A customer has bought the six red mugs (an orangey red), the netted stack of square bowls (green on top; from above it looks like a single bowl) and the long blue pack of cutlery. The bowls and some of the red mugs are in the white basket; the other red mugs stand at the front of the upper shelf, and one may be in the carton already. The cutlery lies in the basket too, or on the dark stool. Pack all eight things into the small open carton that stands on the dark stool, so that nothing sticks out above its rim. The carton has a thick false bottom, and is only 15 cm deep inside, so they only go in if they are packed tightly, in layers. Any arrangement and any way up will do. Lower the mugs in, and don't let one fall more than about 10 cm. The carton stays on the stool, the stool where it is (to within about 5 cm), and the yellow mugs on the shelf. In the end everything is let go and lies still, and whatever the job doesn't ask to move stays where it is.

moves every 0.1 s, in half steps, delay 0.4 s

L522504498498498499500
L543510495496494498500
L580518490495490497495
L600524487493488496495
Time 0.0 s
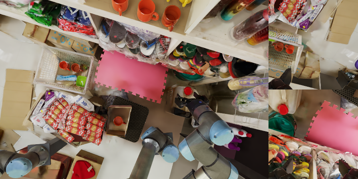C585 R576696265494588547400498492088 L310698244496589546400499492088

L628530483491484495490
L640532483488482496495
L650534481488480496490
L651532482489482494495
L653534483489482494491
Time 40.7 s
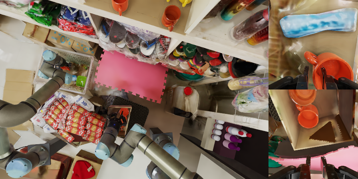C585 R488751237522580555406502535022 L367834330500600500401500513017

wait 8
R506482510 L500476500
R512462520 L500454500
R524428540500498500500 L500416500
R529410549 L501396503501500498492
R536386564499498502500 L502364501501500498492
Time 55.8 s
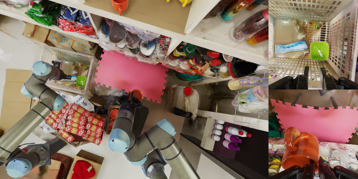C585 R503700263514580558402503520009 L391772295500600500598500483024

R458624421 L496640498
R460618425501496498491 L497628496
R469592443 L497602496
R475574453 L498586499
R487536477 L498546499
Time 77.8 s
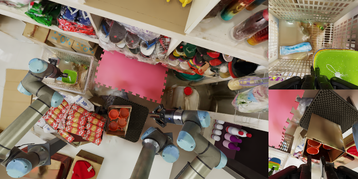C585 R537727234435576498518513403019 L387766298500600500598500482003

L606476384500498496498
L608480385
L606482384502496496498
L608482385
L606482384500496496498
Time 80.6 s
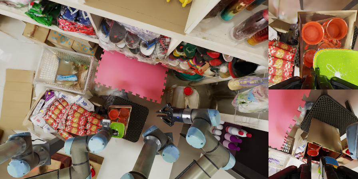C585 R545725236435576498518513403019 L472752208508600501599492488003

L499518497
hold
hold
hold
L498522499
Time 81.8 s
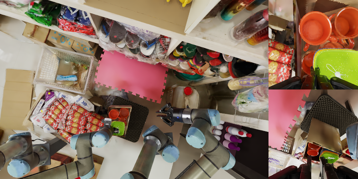C585 R545725236435576498518513403019 L472770207508600501599492489003

hold
hold
L500500500499500502514
L498500499499500502509
L500500500500500500509
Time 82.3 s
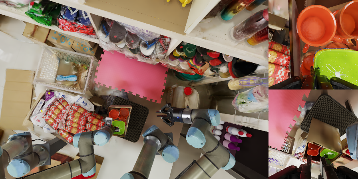C585 R545725236434576498518513403019 L473777207508600501599492489003

hold
hold
hold
hold
hold
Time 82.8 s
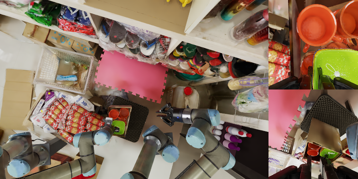C585 R545725236434576498518513403019 L473777207507600500599493489012

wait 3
L500480500
L500462500
L501442498
L501438498
L501420498
L501410498
L501416498
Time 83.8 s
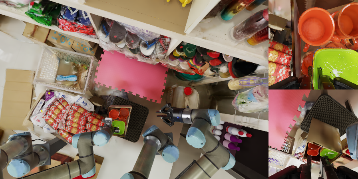C585 R545725236435576498518513403019 L472773207508600501599493489012

L501430498
L500462500
L500482500
hold
hold
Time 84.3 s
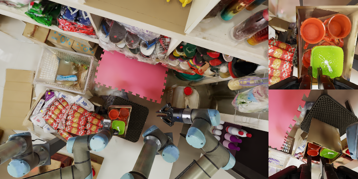C585 R545725236435576498518513403019 L473755207508600501599493489012

L483504516498508504500
L465506533498514504500
L432508561496526507509
L415508577494534508509
L393510597493542510516
L385512607493546510508
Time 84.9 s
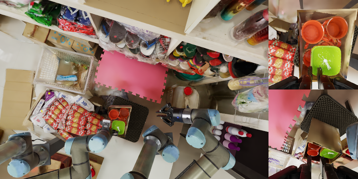C585 R545725236435576498518513403019 L471752208507600500599493486012

L378512612494548511514
L378512612494548512508
L378512612494548512515
L379512615494548512508
L379512615494548512515
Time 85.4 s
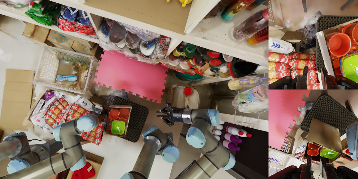C585 R545725236435576498518513403019 L450754228500600495591498459028

L379512615494548512508
L380514613492548511515
L380514613492548511508
L380514613494548512515
L379514615494548512508
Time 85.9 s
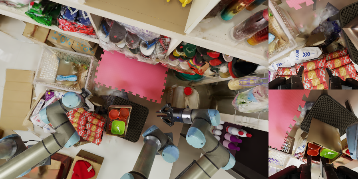C585 R545725236435576498518513403019 L423756253488599493569503428047

L379514615494548512515
L379514615492548511508
L381526612492550511516
L384538611492552511509
L402580593494542511511
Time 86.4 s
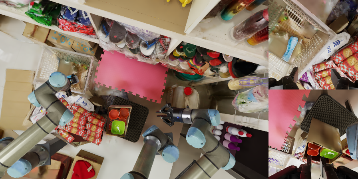C585 R545725236435576498518513403019 L395759279476597494537504407066

L422612576496528507500
L456650540498512504500
L476660519
L495670502
L496670500
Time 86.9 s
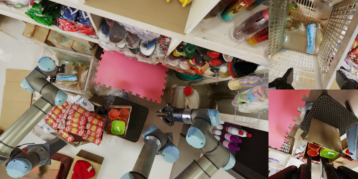C585 R545725236435576498518513403019 L371768302467594500502501400083

L498670499
L496668498
L498652499
L497638496
L497612496
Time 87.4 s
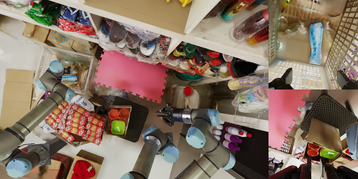C585 R545725236435576498518513403019 L367804307466594501498500400085

L497594496
L498552499
L500524500
hold
hold
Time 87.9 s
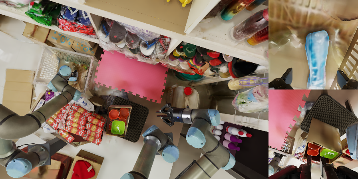C585 R545725236435576498518513403019 L366834306466594501498500400085

hold
L504514500
L507526499500498500500
L507534499
L505536498
L503522499
L503512499
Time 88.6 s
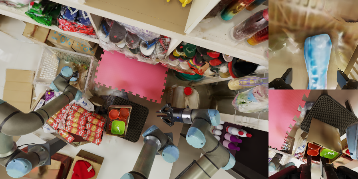C585 R545725236435576498518513403019 L367840306466594501498500400084

L502500501500500500460
L502500501500500500460
L500500500500500500460
L501500498500500500460
L501500498500500500460
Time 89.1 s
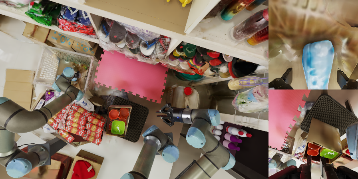C585 R545725236435576498518513403019 L367845306466594500499500400084

L501500498500500500460
L498500499500500500460
hold
hold
hold
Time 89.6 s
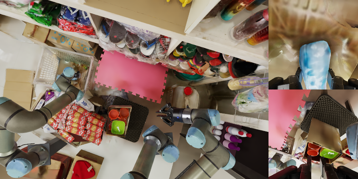C585 R545725236435576498518513403019 L367845306466594501499500400050

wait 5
L498478499
L498458499
L500422500
L502406501
L501374503
L503356504
L503340504
L504338505
L503336506
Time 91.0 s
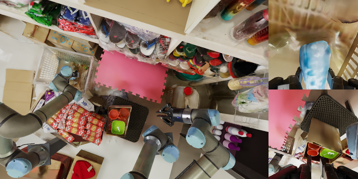C585 R545725236435576498518513403019 L367832306465594500499500400050

L505334507
L510336503
L513336496
L543356470500514500490
L568374448500530500490
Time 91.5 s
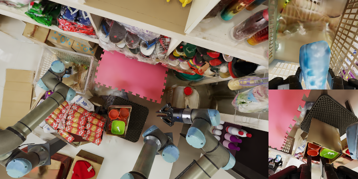C585 R545725236435576498518513403019 L368798306465594500499500400050

L599420419500548500490
L607450407502554501490
L618476399502558501490
L618478399502556501490
L619480397500556500490
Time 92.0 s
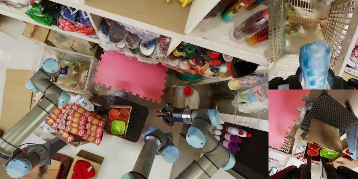C585 R545725236435576498518513403019 L377767300465594504488499401050

L619482397500556500490
L619482397501556498490
L619482397501556498490
L619480397500556500490
L619480397502556501490
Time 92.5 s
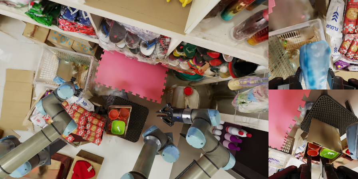C585 R545725236435576498518513403019 L403761278470594518447499415050

L619482397502556501490
L619482397503556499490
L619484397500556500490
L620486396500558500490
L620494396500554500490
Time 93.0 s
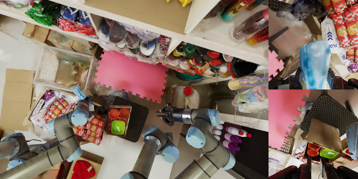C585 R545725236435576498518513403019 L430757254480594530416500446050

L623502395500550500490
L613514404500542500490
L605522411500538500490
L582524430501528498490
L567520445501522498490
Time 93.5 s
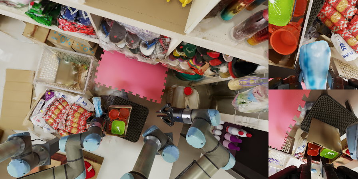C585 R545725236435576498518513403019 L457755231495593535401500486050

L535510471500512500490
L517502489502506501490
hold
hold
hold
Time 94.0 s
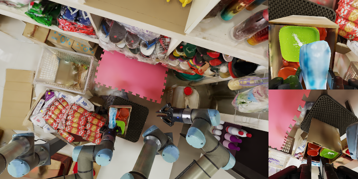C585 R545725236435576498518513403019 L476760214504593536401500511050

hold
L500518500
L498536499500502500490
L497548501
L497544501
L499540502
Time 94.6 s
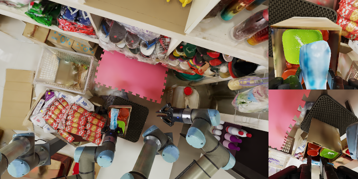C585 R545725236435576498518513403019 L477760213504593536401499512050

L497540501
L498526499
L498514499
hold
hold
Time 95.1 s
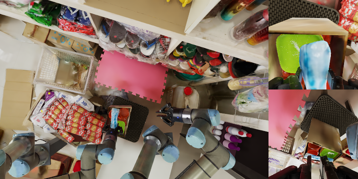C585 R545725236435576498518513403019 L477769213504593536401500513050

L500502500500500500514
L500502500500500500509
L500502500500500500509
hold
hold
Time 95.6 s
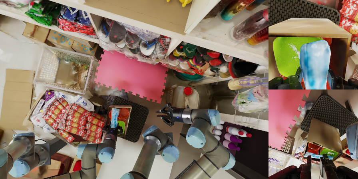C585 R545725236435576498518513403019 L477771213504593536401499513050

hold
hold
hold
hold
hold
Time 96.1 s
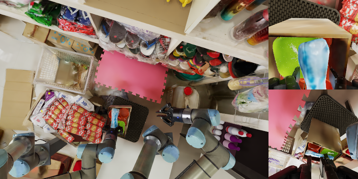C585 R545725236435576498518513403019 L477771213504593536401499513059

hold
L500480500
L500460500
L501432498
L503422499
L502398492
L501382485
L499370477
L498374474
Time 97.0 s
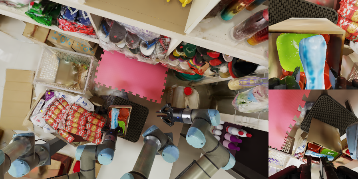C585 R545725236435576498518513403019 L477765213504593536401499513059

L499396477
L500416482
L500454491
L499476497
L500494500
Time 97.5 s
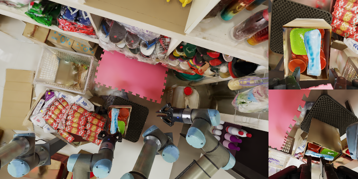C585 R545725236435576498518513403019 L476740209504593536401499513059

L500494500
L500496500
L500496500
L500496500
hold
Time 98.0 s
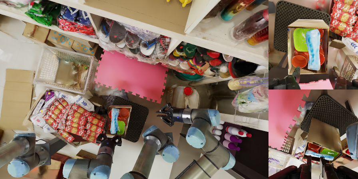C585 R545725236435576498518513403019 L476732208504593536401499513059

hold
hold
hold
hold
hold
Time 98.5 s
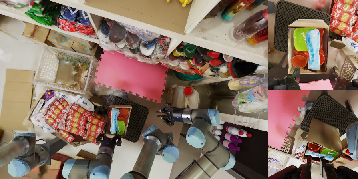C585 R545725236435576498518513403019 L476732208504593536401499513059

hold
hold
hold
hold
hold
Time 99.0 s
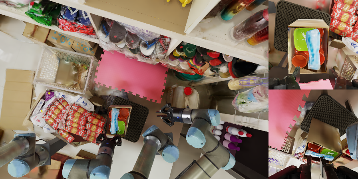C585 R545725236435576498518513403019 L476732208504593536401499513059

done
